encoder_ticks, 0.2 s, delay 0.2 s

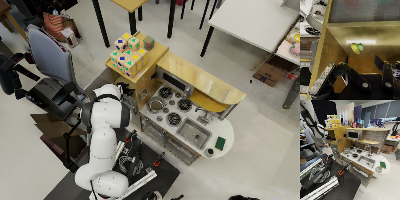R joints 26 35 17 -113 -107 132 131, 576 382 247, 80 -11 -59, 8 99 -9, 65. Camera 90 -229 1515, 35 30 -89, 65 -76 0
2348,2449,2246,759,834,3549,3537,65

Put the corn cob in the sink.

2319,2507,2230,836,841,3615,3465,65
